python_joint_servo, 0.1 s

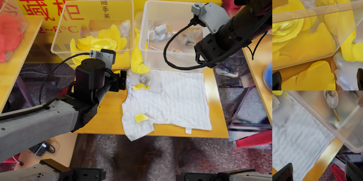R joints 10 89 90 -71 0 -28, 337 -172 220, 34 6 -94, 59 -79 17, 64. L joints -22 82 27 25 -10 -7, 363 119 90, 85 -15 -50, -16 -99 1, 90. Camera 48 9 551, 45 3 -89, 4 -100 -2
right.servo_j([0.176, 1.547, 1.565, -1.231, 0.004, -0.493])
right.gripper.move(0.064)
left.servo_j([-0.384, 1.431, 0.465, 0.438, -0.183, -0.118])
left.gripper.move(0.090)

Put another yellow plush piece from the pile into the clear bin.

right.gripper.move(0.065)
left.servo_j([-0.388, 1.586, 0.447, 0.564, -0.209, -0.145])
left.gripper.move(0.091)
